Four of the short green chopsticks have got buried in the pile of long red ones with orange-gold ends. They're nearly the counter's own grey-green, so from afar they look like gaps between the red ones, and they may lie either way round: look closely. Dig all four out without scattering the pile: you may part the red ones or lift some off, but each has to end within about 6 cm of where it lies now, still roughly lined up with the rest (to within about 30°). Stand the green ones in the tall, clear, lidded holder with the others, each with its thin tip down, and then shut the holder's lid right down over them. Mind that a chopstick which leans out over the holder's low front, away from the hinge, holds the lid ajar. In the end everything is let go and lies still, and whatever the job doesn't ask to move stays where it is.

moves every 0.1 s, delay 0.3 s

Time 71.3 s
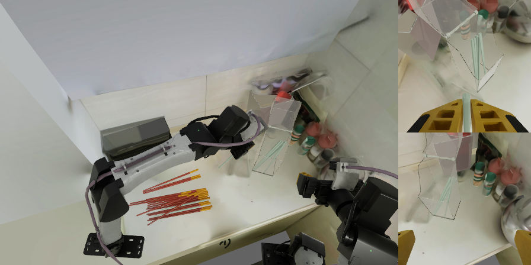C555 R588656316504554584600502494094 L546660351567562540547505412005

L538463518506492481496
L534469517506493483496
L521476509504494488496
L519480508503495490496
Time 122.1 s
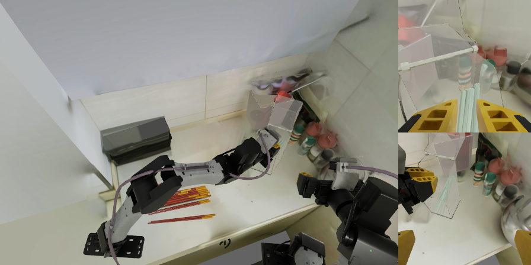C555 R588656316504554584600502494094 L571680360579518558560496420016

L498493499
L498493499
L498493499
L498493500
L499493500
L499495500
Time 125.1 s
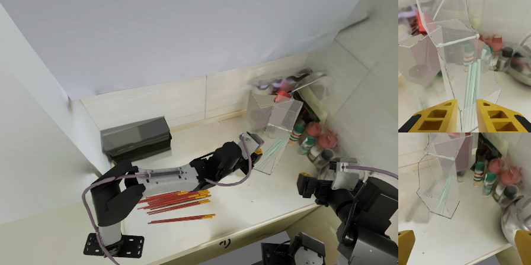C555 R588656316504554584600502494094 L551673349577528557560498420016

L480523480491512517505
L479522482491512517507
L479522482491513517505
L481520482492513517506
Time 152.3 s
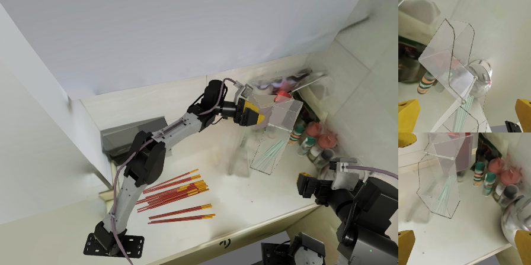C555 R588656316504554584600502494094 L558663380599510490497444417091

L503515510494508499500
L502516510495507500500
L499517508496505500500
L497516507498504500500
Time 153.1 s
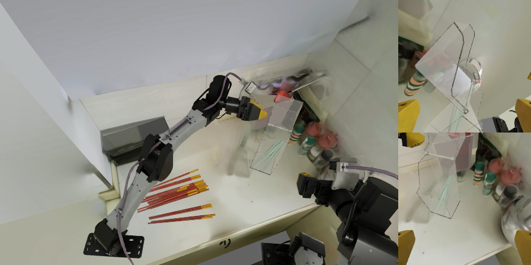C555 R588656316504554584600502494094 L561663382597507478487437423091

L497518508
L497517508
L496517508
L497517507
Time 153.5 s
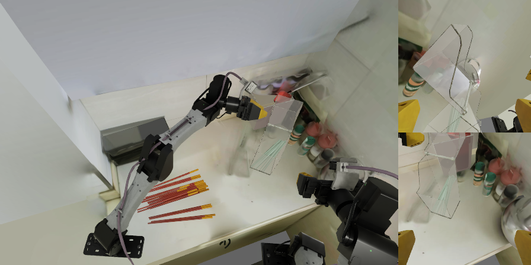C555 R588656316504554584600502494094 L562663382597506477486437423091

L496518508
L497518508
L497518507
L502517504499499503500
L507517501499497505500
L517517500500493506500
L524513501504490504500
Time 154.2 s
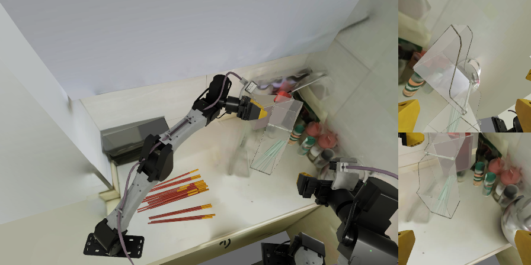C555 R588656316504554584600502494094 L561663382597507477486437424091

L531508499506488503500
L532506501506485503500
L527502507505484501500
L522499511504483500500
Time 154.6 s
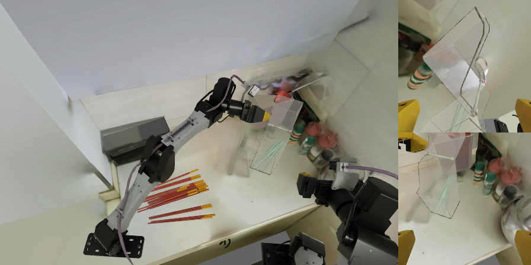C555 R588656316504554584600502494094 L566668381598513484497433426091

L512491512505489496500
L504485510506495494500
L499481505507501492500
L498477500508504491500
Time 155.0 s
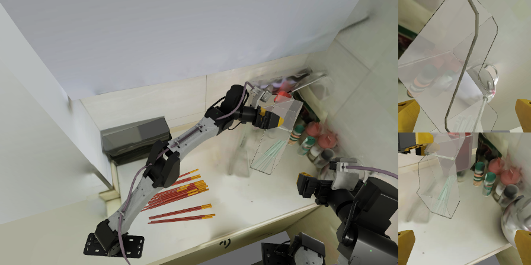C555 R588656316504554584600502494094 L575668379599516497508436424091

L495474495511508491500
L491473490513511492500
L488472486516511492500
L487472484519510492500
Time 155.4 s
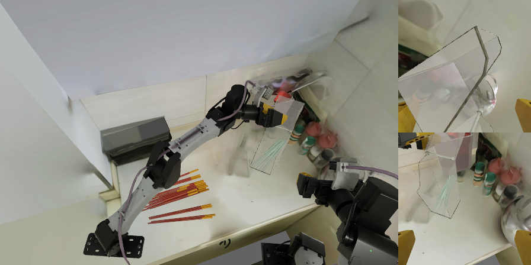C555 R588656316504554584600502494094 L576663379600509499505439421091

L486477482522509493500
L486482481525508494500
L486490482526506496500
L487495483526504497500
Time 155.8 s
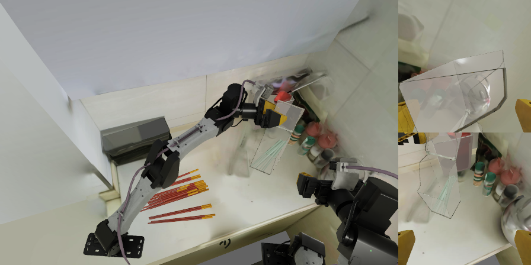C555 R588656316504554584600502494094 L575658376600502492494447415091

L488498485525503497500
L490499487522502497500
L492500489519501498500
L494501491516501498500
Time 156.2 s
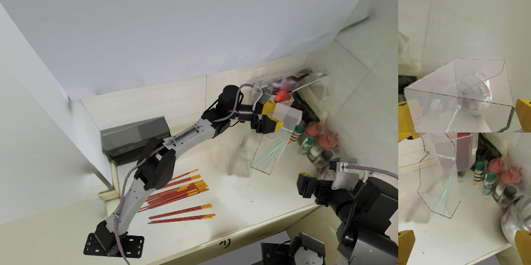C555 R588656316504554584600502494094 L571655370599499486487469406091

L495501493515500498500
L496500495513499498500
L496501496511500499500
L497500496510500499500
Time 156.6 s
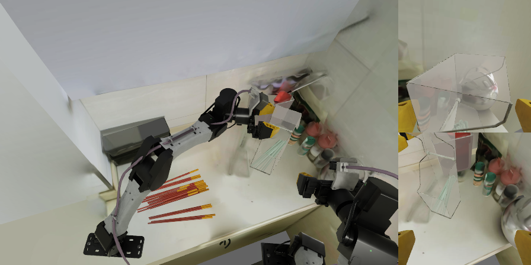C555 R588656316504554584600502494094 L568656367599500486486483402091

L498499497509500499500
L498497497507500499500
L499495498506500498500
L499495498505500498500
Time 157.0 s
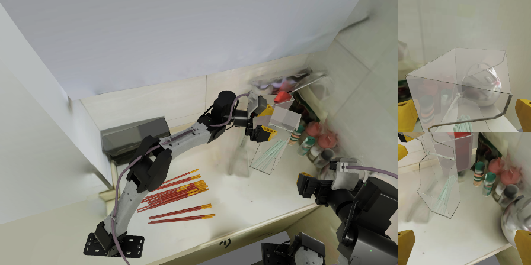C555 R588656316504554584600502494094 L567658366599501486486490401091

L499495499504501498500
L499496499504501499500
L499496499504501499500
L499495499504501499500
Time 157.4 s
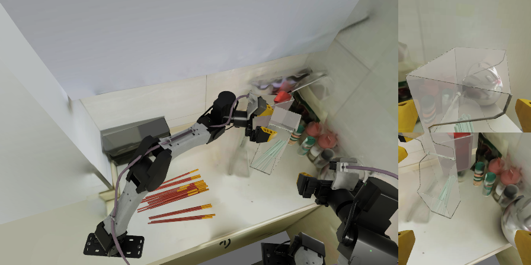C555 R588656316504554584600502494094 L567658366599501486486492401091

L500495499504501499500
L499495499504501499500
L499495499504501499500
L499495499504501499500
L499495499503501499500
L497497496508503498500
L495499493513506497500
L492503490521508495500
L490506488526509494500
L489510487528509494500
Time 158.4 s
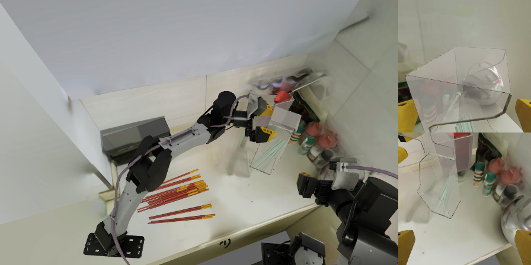C555 R588656316504554584600502494094 L567658365599501486486494401091

L489510489529508494500
L488509491530507493500
L487508494530505493500
L487509496530504492500
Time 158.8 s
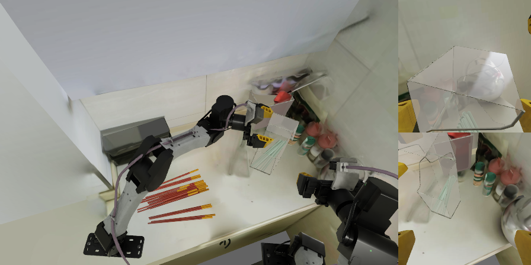C555 R588656316504554584600502494094 L566661361598499479479516404091

L488509497530503492500
L489509498530501492500
L490511499530500492500
L490510500529499492500
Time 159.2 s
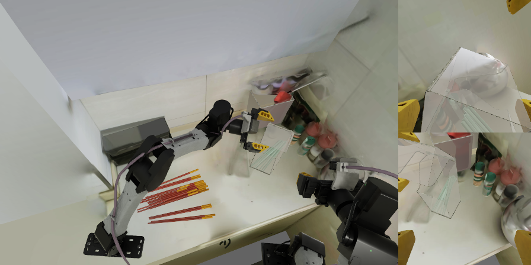C555 R588656316504554584600502494094 L563665358596498473477542412091

L491509501528499493500
L491509502527499494500
L491508502527499494500
L491507499522502495500
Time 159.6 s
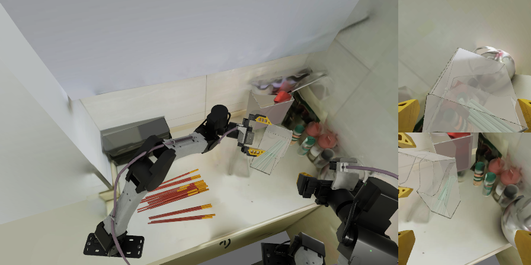C555 R588656316504554584600502494094 L562670356596497473481565426091

L490506495516505497500
L490505492512507498500
L489507490509508499500
L488505494507507499500
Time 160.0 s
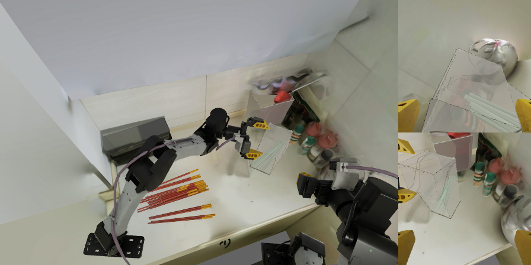C555 R588656316504554584600502494094 L561673355596499472484579441091

L487504498506506499500
L481502511504501499500
L476502523503498499500
L471497522503492499500
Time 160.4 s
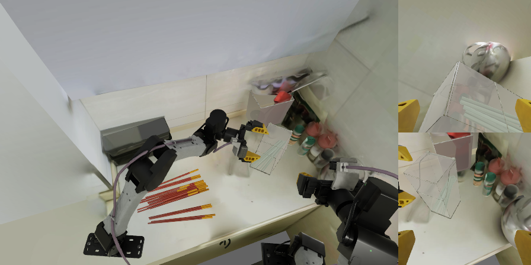C555 R588656316504554584600502494094 L559676352594500466481583447091

L469493516503488499500
L470489509503486499500
L475486509504485498500
L477489512504485499500
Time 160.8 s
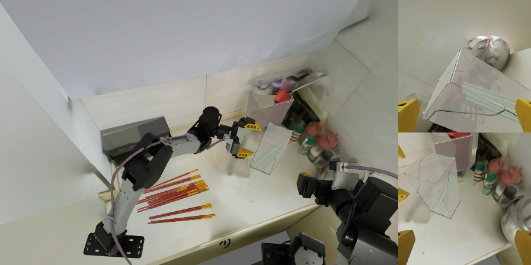C555 R588656316504554584600502494094 L552677357595501470482583446091

L481494513503487499500
L484498513503489500500
L486499512502491500500
L487498510502492500500
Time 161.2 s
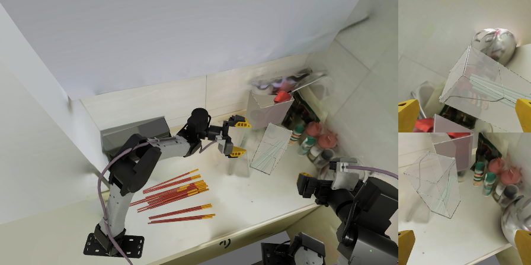C555 R588656316504554584600502494094 L545672358598501482490583446091

L487498509502492499500
L487497509503493499500
L487498509502493500500
L490498509502494500500
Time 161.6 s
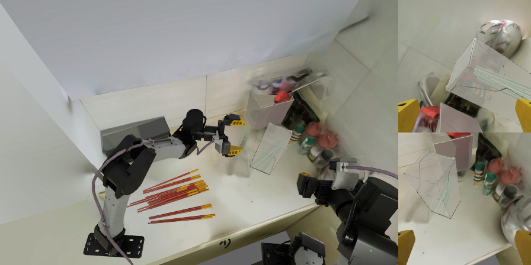C555 R588656316504554584600502494094 L541672359600501491494584445091

L493499508502496500500
L495501507502497500500
L495503506
L495503506
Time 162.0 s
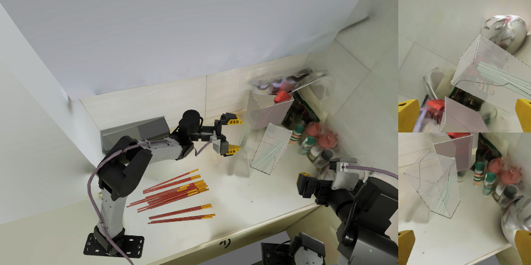C555 R588656316504554584600502494094 L539670360600501496497584446091

L495502505
L495501505
L495501505
L495501505
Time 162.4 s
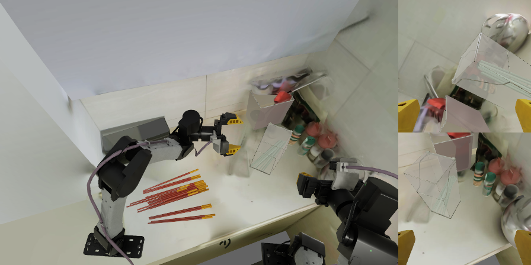C555 R588656316504554584600502494094 L539671361600501497498584445091

L495501505
L495501505
L495500505
L495501505
L496500504
L497500503
L497500503
L497500503
L497500503
L498500503
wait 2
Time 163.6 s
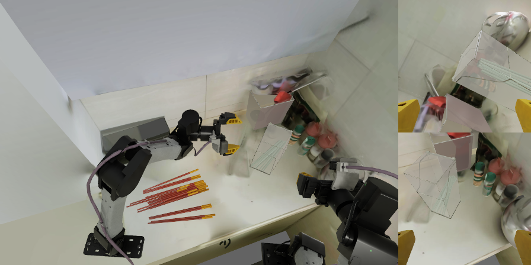C555 R588656316504554584600502494094 L538671361600501498498584446091

hold
hold
hold
hold
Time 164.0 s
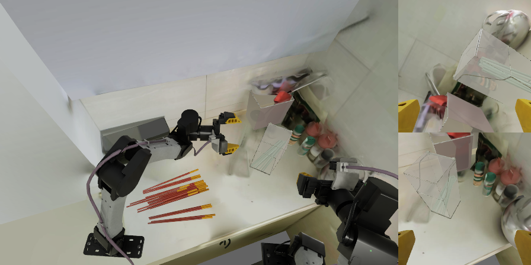C555 R588656316504554584600502494094 L538671362600501498498585447091

hold
hold
hold
hold
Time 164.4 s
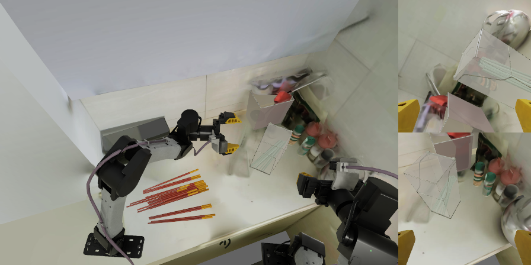C555 R588656316504554584600502494094 L538671362600501498498585447091

hold
hold
hold
hold
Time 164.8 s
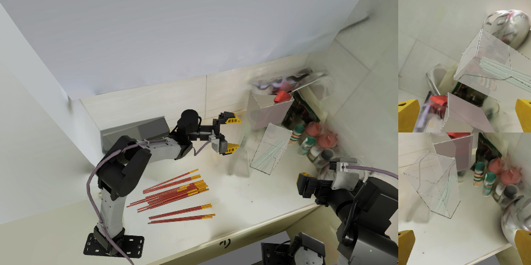C555 R588656316504554584600502494094 L538671362600501498498585447091

done
